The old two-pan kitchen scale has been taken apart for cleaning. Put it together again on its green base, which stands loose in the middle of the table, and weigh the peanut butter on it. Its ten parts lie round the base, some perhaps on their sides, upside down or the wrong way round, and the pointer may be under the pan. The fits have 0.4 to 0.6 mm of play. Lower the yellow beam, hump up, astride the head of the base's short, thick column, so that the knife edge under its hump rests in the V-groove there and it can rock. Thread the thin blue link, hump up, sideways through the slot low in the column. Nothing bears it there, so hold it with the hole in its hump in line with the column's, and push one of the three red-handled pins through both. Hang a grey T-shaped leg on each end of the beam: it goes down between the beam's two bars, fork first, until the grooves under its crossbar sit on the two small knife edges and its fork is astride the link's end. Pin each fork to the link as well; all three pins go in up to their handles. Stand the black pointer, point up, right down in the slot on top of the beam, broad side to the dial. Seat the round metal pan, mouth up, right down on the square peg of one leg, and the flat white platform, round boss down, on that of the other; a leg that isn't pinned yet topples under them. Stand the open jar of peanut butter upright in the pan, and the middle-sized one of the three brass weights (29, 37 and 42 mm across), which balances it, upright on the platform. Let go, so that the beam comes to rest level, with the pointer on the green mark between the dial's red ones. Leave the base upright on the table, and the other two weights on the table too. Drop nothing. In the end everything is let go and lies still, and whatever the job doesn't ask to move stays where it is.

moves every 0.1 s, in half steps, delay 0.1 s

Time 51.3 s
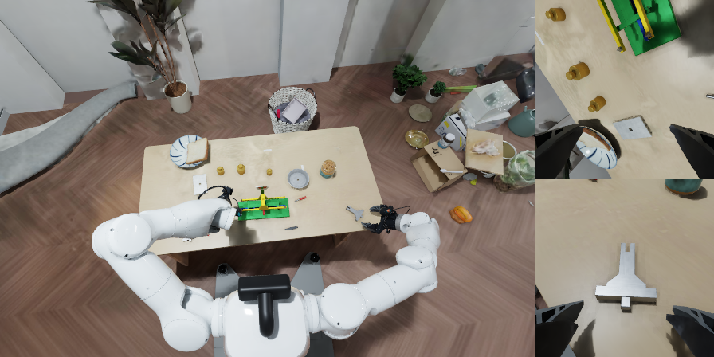C564 R619812356442571541558500582078e616717283 L456772360490585553458544421078e417660292

L475516483495542530500
L453536468497518518500
L452546458495512514500
L454546458495514512500
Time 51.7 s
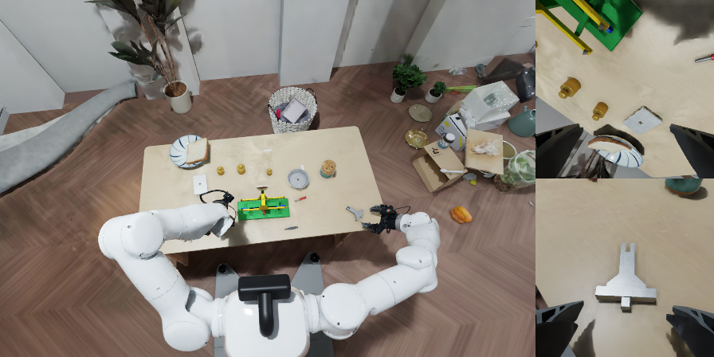C564 R619812356442571541558500582078e616717283 L450776357488584553431531435078e425655292

L454546458497514512500e490514510
L452548456495512512500
L454548456495512512500
L452546458497512512500
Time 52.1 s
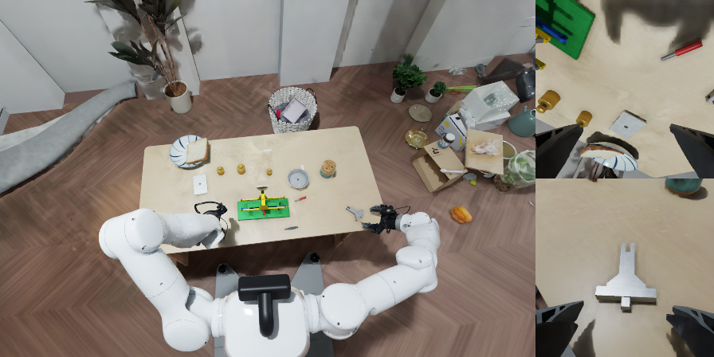C564 R619812356442571541558500582078e616717283 L441784350487583553422524443078e424658294

L452548456495512512500
L452548456495512512500
L452546456495514514500
L452546454495514514500
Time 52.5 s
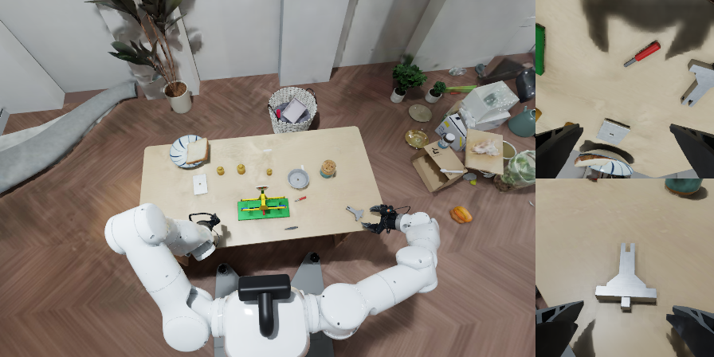C564 R619812356442571541558500582078e616717283 L432793342485583554415517450078e424663299

L452546456495512512500
L452548456495512512500
L456542462495512512500
L471528473496508508500
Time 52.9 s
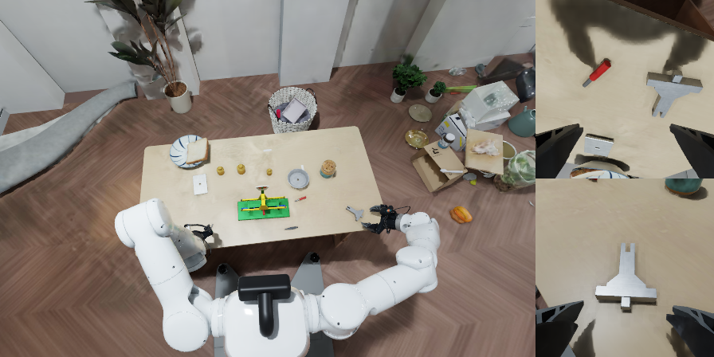C564 R619812356442571541558500582078e616717283 L423802334483582554409509458078e424670304

L477522479498506506500
L479522481500508506500
L479522479498506506500
L483518483498506504500
